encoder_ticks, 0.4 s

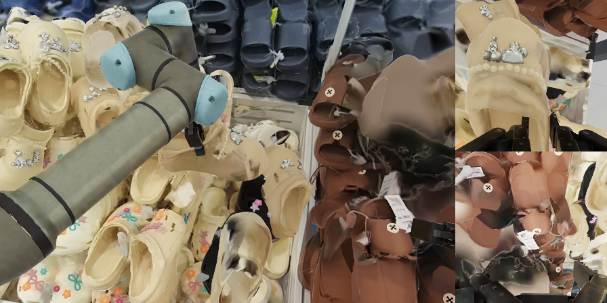R joints 45 -126 111 -94 -71 -40, 373 -366 1354, 46 2 -89, 2 100 3, 88. L joints 65 -67 76 -88 -109 -126, 563 87 1169, -32 -22 -92, -91 -20 36, 25. Camera 94 -72 1952, 51 10 -85, 20 -98 0
2556,613,3309,973,1244,1595,88,2783,1291,2913,1045,802,610,25

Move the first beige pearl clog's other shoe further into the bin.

2556,613,3309,973,1244,1595,88,2834,1362,2756,1068,848,733,0
